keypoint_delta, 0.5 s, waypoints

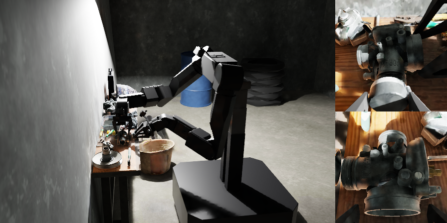R -246 757 1725, 6 71 -70, -100 0 -9, 62. L -169 747 1687, -89 44 -10, -10 1 99, 38. Base. Camera 796, 0 34 94, 100 0 0

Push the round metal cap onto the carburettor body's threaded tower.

R500502499496499500505500502 L500501502505501464497502539 B500500500
